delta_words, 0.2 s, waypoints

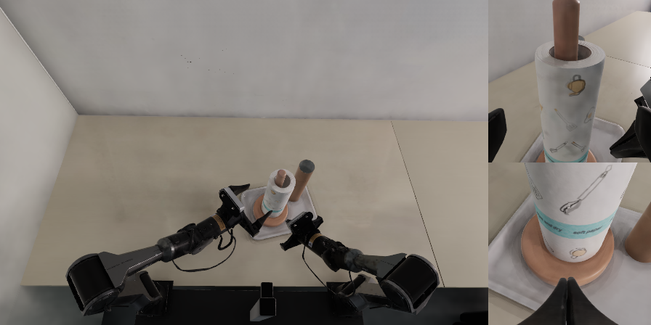R 176 996 314, -44 65 62, 81 0 58, 0. L 55 831 332, 77 26 59, 61 0 -79, 99. Camera 1084, 2 87 48, 100 -2 0

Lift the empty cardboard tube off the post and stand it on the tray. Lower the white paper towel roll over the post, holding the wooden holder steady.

R right 7 down 8 near 8 tipnear 2 tipright 1 L left 5 down 11 near 4 tipnear 2 tipleft 2 open 1
